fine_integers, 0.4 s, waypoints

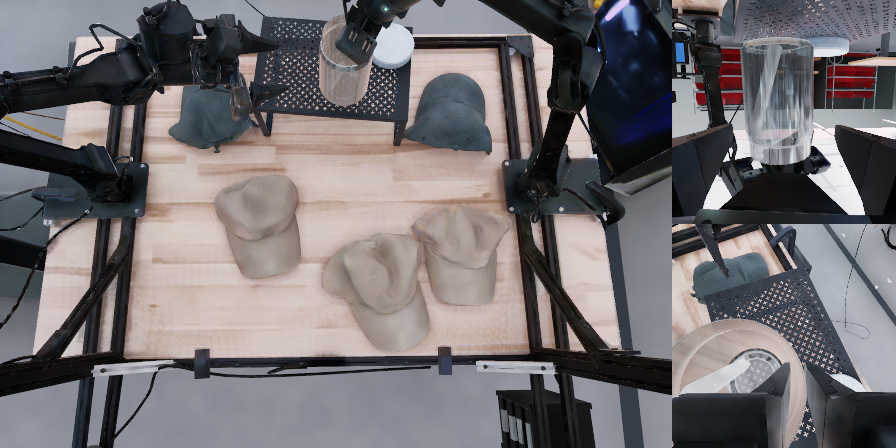R 208 -57 290, 29 43 -85, 89 -45 8, 9. L 150 79 252, 19 -94 -28, 98 20 0, 80. Camera -295 -22 927, 23 0 -97, -1 -100 0
20818,-5704,29021,-23940,-15107,-7302,938,15030,7929,25176,12453,15267,-9352,7980

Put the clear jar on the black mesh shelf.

21494,-5396,26018,-23962,-14967,-7381,0,15027,7934,25155,12460,15279,-9350,7980
